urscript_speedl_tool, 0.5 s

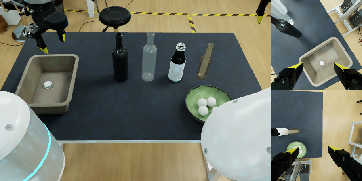R 500 457 736, 0 100 0, 100 0 0, 81. L -304 535 686, 0 100 0, -50 0 -86, 81. Camera 789, 1 75 66, 100 -1 0

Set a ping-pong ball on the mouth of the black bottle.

speedl(in_tool([-0.123, -0.036, 0.230, -0.08, -0.13, -0.53]), a=5) # right
rq_move(1) # right
speedl(in_tool([0.001, 0.001, 0.001, 0.00, 0.00, 0.01]), a=5) # left
rq_move(0) # left
